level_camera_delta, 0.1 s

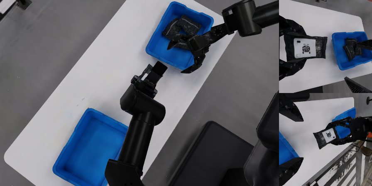R 135 1083 455, -67 71 -21, -49 -21 84, 104. L 20 1119 370, 8 88 46, 81 21 -55, 64. Camera 1298, 0 96 28, 100 0 0

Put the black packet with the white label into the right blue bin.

R499503496500497501499 L504502505500510502459
